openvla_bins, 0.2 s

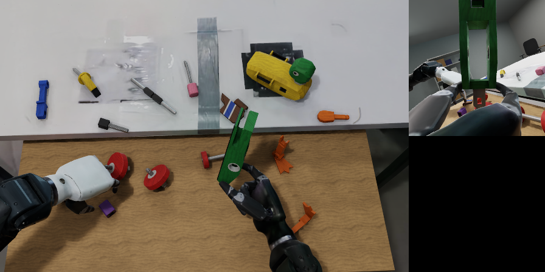R 47 78 886, -86 -50 -10, 28 -64 72, 51, tips 1 95 172, 1 162 187, -13 98 116, -31 103 119, -51 105 116. L -217 135 940, 18 59 79, 76 -59 27, 49, tips 36 83 177, 37 148 185, 37 94 119, 53 96 115, 70 102 111. Camera 905, 0 -42 -91

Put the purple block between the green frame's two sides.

128 128 128 128 128 128 5 128 128 128 128 128 128 128 128 128 128 128 128 128 128 128 128 128 128 129 128 127 137 128 128 128 128 128 128 128 128 128 128 128 128 128 128 128
